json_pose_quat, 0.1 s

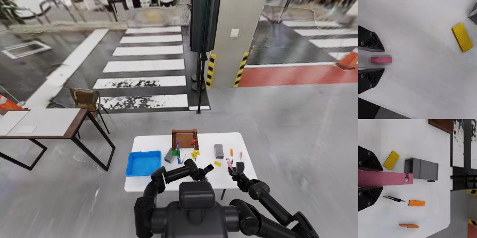R 383 -366 168, 71 0 -70, 0 -100 0, 26. L 357 -155 33, 19 -34 -92, -88 -48 0, 28. Camera -84 47 1376, 65 1 -76, -2 -100 -3
{"right": {"position": [0.383, -0.366, 0.168], "rotation": [0.001, 0.923, 0.002, 0.386], "gripper": 0.026}, "left": {"position": [0.357, -0.155, 0.033], "rotation": [0.099, 0.843, -0.502, 0.169], "gripper": 0.028}}

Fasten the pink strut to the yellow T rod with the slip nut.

{"right": {"rotation": [0.002, 0.923, 0.002, 0.386], "gripper": 0.000}, "left": {"position": [0.358, -0.157, 0.026], "rotation": [0.098, 0.842, -0.502, 0.169]}}
